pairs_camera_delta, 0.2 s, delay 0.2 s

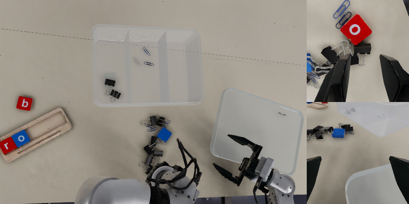R 185 129 703, -86 -51 4, 51 -83 22, 82. L 2 180 667, -25 12 96, -57 78 -25, 35. Camera 700, 25 -11 -96

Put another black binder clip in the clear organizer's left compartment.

R: position x=+0 y=+0 z=+0 | L: position x=-8 y=+1 z=+25 rotation rx=+0.4 ry=-0.3 rz=+0.1 grip=-5
